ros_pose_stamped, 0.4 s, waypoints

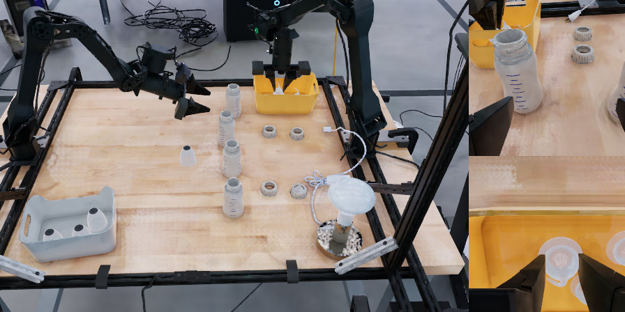R 281 -258 43, -2 0 -100, 1 -100 0, 22. L 153 -30 88, 2 -92 -40, -100 -1 -4, 71. Camera -873 -73 813, 74 -3 -68, -3 -100 1
right_pose: {position: {x: 0.2811, y: -0.2584, z: 0.0427}, orientation: {x: 1.000, y: 0.003, z: -0.008, w: 0.001}}
right_gripper: {position: 0.0220}
left_pose: {position: {x: 0.1533, y: -0.0298, z: 0.0882}, orientation: {x: 0.586, y: -0.598, z: 0.401, w: 0.373}}
left_gripper: {position: 0.0711}

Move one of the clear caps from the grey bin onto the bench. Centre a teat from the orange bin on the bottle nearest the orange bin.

right_pose: {position: {x: 0.2813, y: -0.2582, z: 0.0429}, orientation: {x: 1.000, y: 0.003, z: -0.008, w: 0.001}}
right_gripper: {position: 0.0152}
left_pose: {position: {x: 0.2016, y: -0.0454, z: 0.0889}, orientation: {x: 0.539, y: -0.504, z: 0.480, w: 0.474}}
left_gripper: {position: 0.0761}
